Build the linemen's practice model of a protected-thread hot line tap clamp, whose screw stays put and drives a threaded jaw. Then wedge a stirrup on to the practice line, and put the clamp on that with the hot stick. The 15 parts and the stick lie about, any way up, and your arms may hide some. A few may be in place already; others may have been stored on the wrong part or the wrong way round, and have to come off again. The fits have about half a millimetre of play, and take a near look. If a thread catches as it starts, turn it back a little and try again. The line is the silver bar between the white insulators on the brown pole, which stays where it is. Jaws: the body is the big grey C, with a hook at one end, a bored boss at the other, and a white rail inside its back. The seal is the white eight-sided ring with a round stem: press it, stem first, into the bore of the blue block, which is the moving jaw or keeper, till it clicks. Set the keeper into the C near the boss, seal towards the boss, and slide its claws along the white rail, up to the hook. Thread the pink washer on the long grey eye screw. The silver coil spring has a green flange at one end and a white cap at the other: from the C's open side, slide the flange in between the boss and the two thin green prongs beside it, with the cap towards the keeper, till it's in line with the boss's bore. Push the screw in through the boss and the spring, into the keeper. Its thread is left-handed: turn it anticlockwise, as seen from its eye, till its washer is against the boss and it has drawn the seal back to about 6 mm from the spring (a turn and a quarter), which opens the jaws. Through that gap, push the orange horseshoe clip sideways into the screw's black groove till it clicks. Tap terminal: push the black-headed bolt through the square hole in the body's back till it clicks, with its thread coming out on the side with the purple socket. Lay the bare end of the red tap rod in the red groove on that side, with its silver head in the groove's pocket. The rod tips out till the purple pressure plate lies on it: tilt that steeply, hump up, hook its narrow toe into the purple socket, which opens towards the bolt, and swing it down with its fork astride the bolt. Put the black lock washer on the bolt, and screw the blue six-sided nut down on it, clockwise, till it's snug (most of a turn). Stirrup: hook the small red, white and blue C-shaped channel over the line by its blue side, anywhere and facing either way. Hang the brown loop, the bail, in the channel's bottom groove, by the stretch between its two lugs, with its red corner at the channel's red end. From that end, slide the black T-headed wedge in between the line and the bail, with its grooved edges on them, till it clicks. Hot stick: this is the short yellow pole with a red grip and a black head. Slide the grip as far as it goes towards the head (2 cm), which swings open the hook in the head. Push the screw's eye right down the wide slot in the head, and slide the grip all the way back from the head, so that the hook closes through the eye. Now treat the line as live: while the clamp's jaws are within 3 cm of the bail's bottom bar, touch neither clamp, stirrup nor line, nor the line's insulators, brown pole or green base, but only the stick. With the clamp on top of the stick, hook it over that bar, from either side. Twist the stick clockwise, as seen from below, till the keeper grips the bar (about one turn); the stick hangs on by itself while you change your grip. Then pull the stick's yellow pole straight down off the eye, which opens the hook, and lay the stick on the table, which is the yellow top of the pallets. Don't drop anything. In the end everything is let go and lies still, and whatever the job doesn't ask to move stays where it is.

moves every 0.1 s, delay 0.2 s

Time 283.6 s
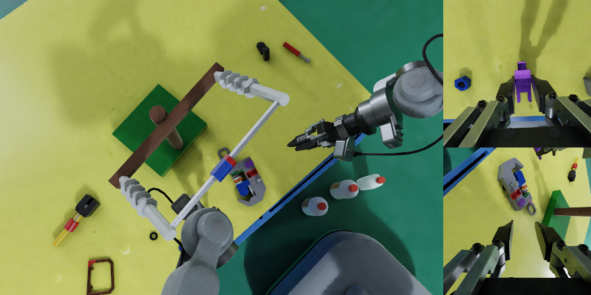C579 R539702290431570483428432513032e661594293 L485731244497600503575500566022e464614163

L499507501
L499507501e501511501
L499507499e501512499
L500506500
L499503501
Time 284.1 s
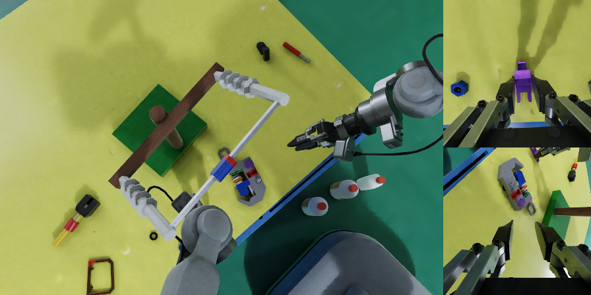C579 R539702290431570483428432513032e661594293 L484734245497600502575501566022e465617164

hold
hold
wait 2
L501500500499500500514
L501500500499500500514
L500500500500500501511
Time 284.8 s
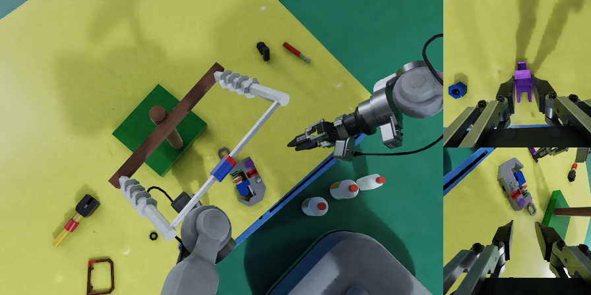C579 R539702290431570483428432513032e661594293 L484735245497600501575501566022e465618164

hold
hold
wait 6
R503503510496506502507
R506505520492513504507
R510509527490516504510
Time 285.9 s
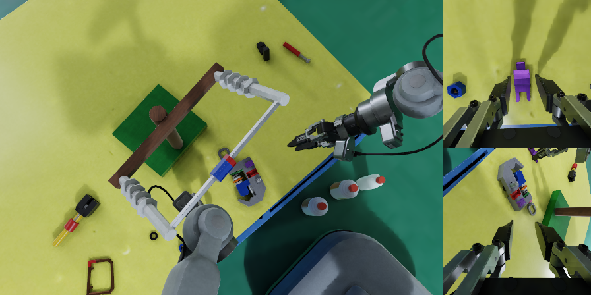C579 R538702291430570483428432514033e662595293 L485735245496600501575502566034e465619165

R510510526490515504507
R510510527491515504500
R510509526491515504500
R509509525490515504500
R509509526490515504500
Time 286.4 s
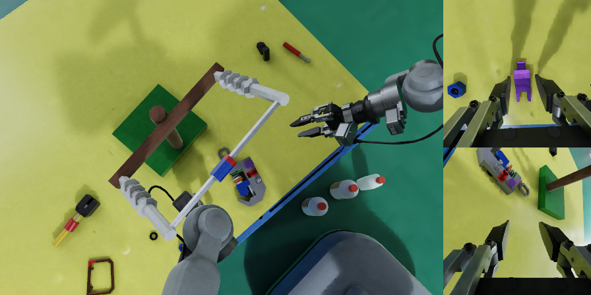C579 R542705303421561491442431544043e667600292 L485735245496600501575502566034e465619165

R509509527491515504500e507513497
R510509527491515504500e507513497
R509508526490515504500
R509508526491515504500
R509508526491515504500
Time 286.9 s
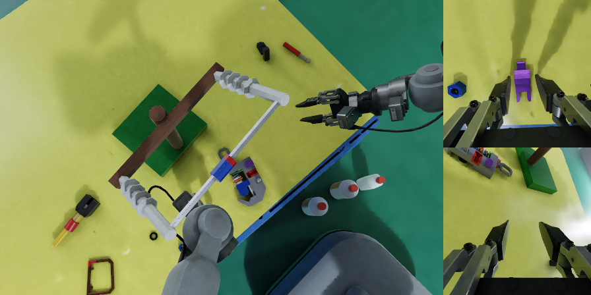C579 R545709316416554503463438569043e669605291 L485735245496600501575502566034e465618165

R510509525491514504500
R509508526491514504500
R508508525491514504500
R508508525491514504500
R509509525490515504500
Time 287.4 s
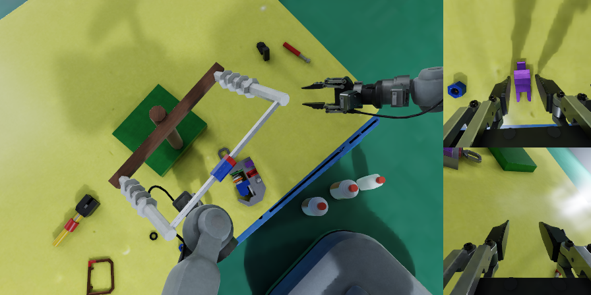C579 R550713329415549518489450586043e668608291 L485735245496600501575502566034e465618165

R508508525491515504500e501511499
R508508524491514504500e501511499
R509508525491514504500
R509509525491514503500
R507507524491514504500
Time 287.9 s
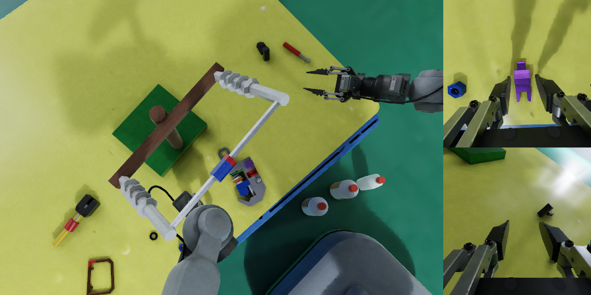C579 R554717343418547532517466593043e667612292 L485735245496600501575502566034e465618165

R507507524491515504500
R508509524491515504500
R506508523491514504500
R506508523491513504500e498510500
R505506520492511504500e499510500
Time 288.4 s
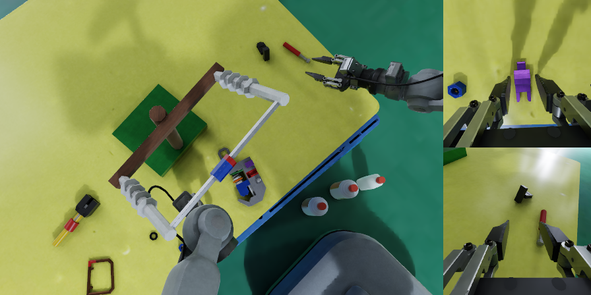C579 R558721355425548546544484588043e665615293 L485735245496600501575502566034e465618165

R504505516495509503500
R500505512497506501500
R497506509497504501500
R497505509498503501500
R499504507499502501500
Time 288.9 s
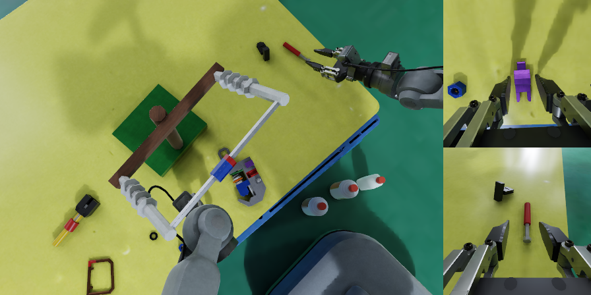C579 R559724364431549552559496581043e663619293 L485735245496600501575502566034e465618165

R499504507499502501500
R499504507498503501500
R498503506498503501500
R498503505
R499502503
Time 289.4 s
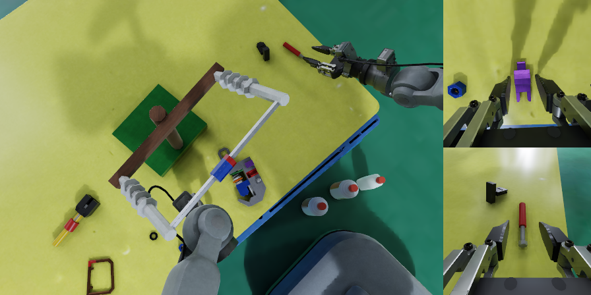C579 R558726367432550554562500578043e660620294 L485735245496600501575502566034e465618165

hold
hold
hold
hold
R497502501500500500487
R493505502500499500487
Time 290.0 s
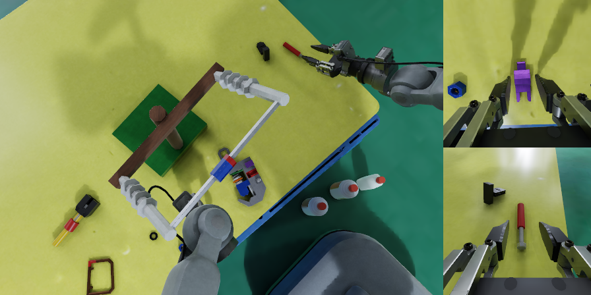C579 R558726369433550555563500578043e659621295 L485735245496600501575502566034e465618165

R490507505500499500490
R490509509
R490510511
R491509510
R495505507
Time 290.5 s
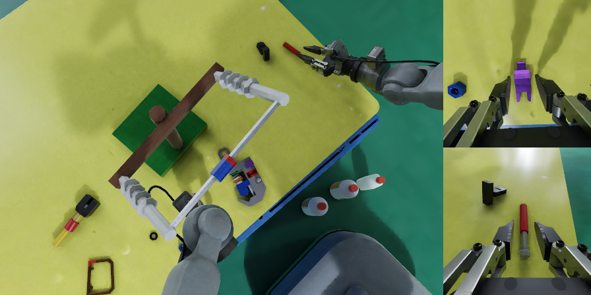C579 R554730371432550554562501578031e654624296 L485735245496600501575502566034e465618165

R496504506
R495505505
R494505505
R495504505
R498503503
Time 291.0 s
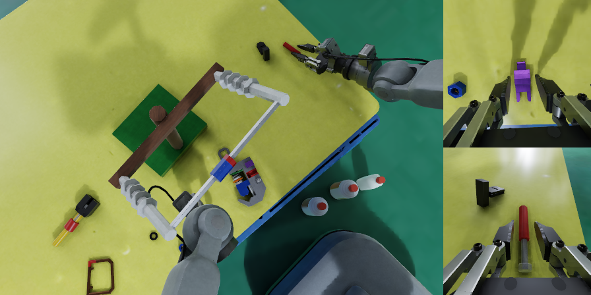C579 R550733374432550554562501578031e649627297 L485735245496600501575502566034e465618165

R498503503
R497504503
R496503504
R498502502
hold
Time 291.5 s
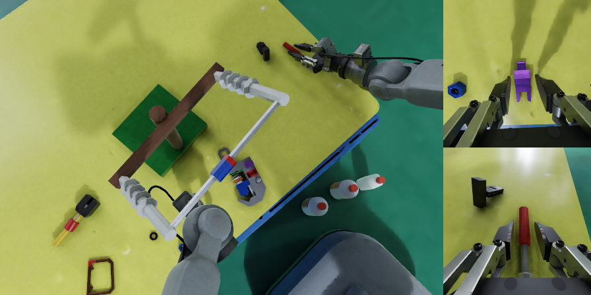C579 R548735375432550554562501578031e646629297 L485735245496600501575502566034e465618165

hold
hold
hold
R500500501500500500470
R500500501500500500470
R500499500500500500481
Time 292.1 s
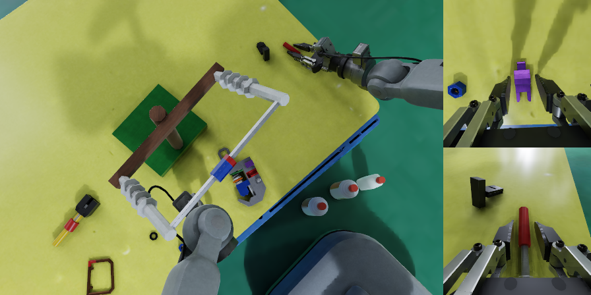C579 R548735376432550554562500578025e645629297 L485735245496600501575502566034e465618165

R500500499500500500488
R500500499500500500488
R500500500500500500488
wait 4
R498487498
R497474496
R489474486
R482485474500498500490
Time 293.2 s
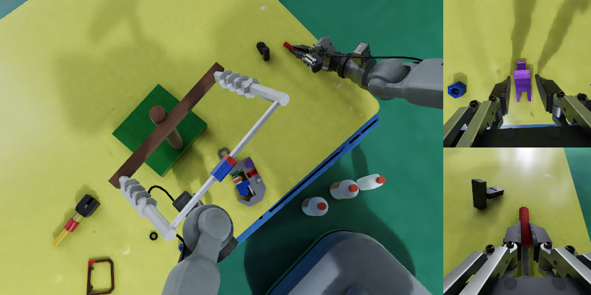C579 R548732375433550554563500578013e646628297 L485735245496600501575502566034e465618165

R479494466499497500490
R481495470e505501498
R481497470500498500490e504504498
R479498469
R480499470499498501490
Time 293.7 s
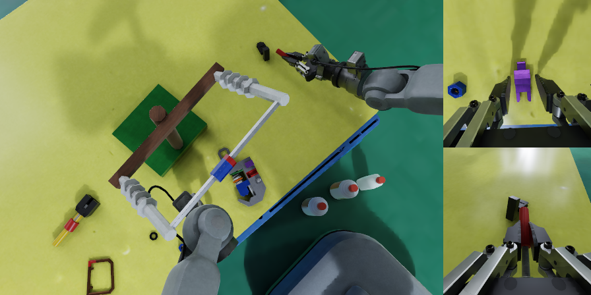C579 R539726364432550553561500579013e649624297 L485735245496600501575502566034e465618165

R477498467
R479498469500498500490
R478498468
R478498468500498500490e495508499
R479499468e496509499
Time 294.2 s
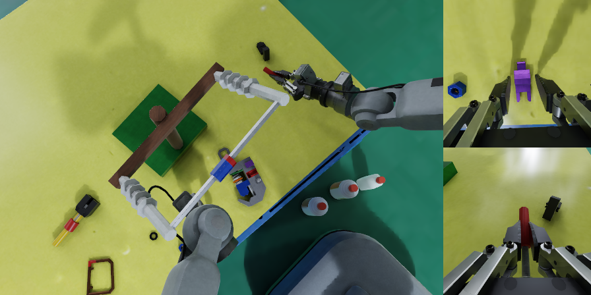C579 R530725349431550552560500580013e647625298 L485735245496600501575502566034e465618165

R479499469499498501490
R478499468499497500490
R479498470
R479498469500498501490
R480499470e491511499
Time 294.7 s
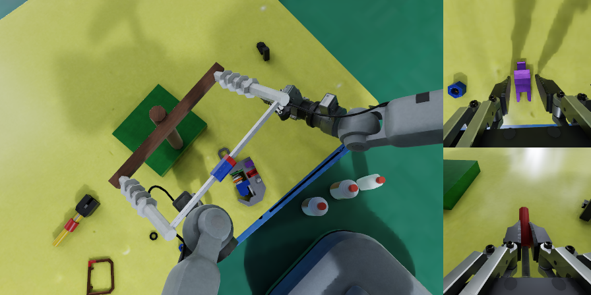C579 R519725335429551550558500582013e643629298 L485735245496600501575502566034e465618165

R483501473500498500490e492511498
R487500481
R490503487
R493507490
R495509491
